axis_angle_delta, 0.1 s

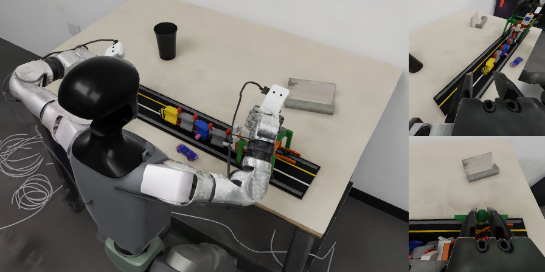R 423 -170 119, 79 0 -62, 1 -100 0, 18. L 312 238 145, 56 -63 -54, -74 -67 1, 36. Camera -354 -464 923, 56 39 -73, 57 -82 0

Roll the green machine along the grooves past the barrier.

right position: -0.1 2.5 -0.1; rotation: 0.37 0.77 0.52 1.0; gripper: 0.0
left position: 0.0 0.0 0.0; rotation: -0.21 0.23 -0.95 0.1; gripper: 3.6
